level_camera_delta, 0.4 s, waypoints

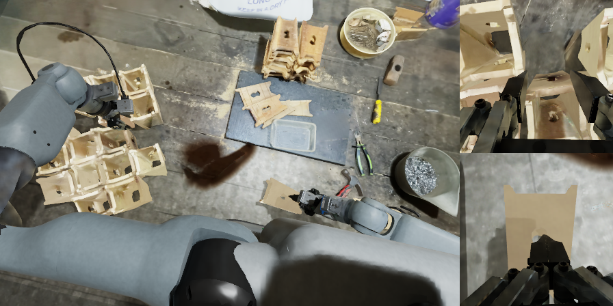R 254 940 33, -49 84 21, 32 -6 95, 0. L -334 838 288, 17 99 3, 20 0 -98, 43. Camera 1069, 3 98 21, 100 -3 0

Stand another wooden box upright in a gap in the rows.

R499503500493502487550 L500500500500500500501
